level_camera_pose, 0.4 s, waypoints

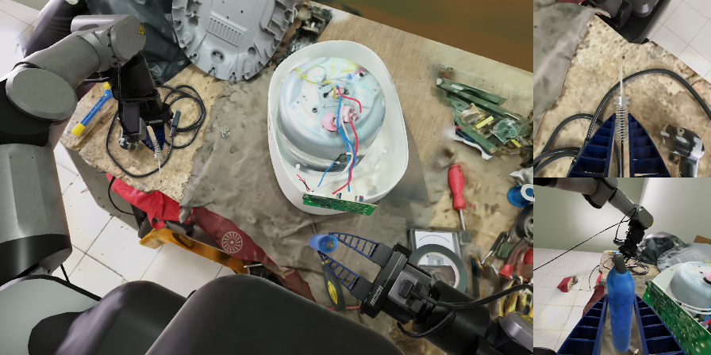R 107 554 69, -82 13 55, 53 -17 83, 31. L -276 748 345, 7 89 -45, -99 0 -17, 15. Camera 769, 0 95 33, 100 0 0
R527638267418513555553483583031 L431687336507589455401500483015

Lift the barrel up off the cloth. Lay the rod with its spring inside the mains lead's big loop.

R519637268421499562562500579000 L431687336507589455401500483000
